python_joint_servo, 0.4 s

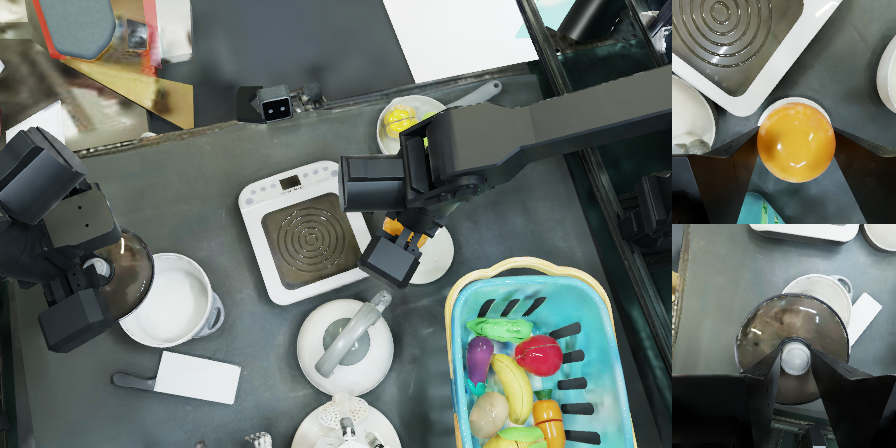R joints 17 73 63 -69 4 16, -103 -242 151, -3 21 -98, 98 20 1, 23. L joints 1 103 74 -56 2 34, -75 127 68, -5 -8 -100, -69 72 -2, 56. Camera 119 -29 781, -30 9 -95, 27 96 1
right.servo_j([0.304, 1.273, 1.107, -1.201, 0.067, 0.274])
right.gripper.move(0.023)
left.servo_j([0.009, 1.792, 1.294, -0.985, 0.032, 0.602])
left.gripper.move(0.056)

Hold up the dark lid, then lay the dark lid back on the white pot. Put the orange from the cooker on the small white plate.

right.servo_j([0.379, 1.238, 1.124, -1.254, 0.076, 0.360])
right.gripper.move(0.017)
left.servo_j([0.032, 1.729, 1.177, -0.933, 0.025, 0.616])
left.gripper.move(0.050)
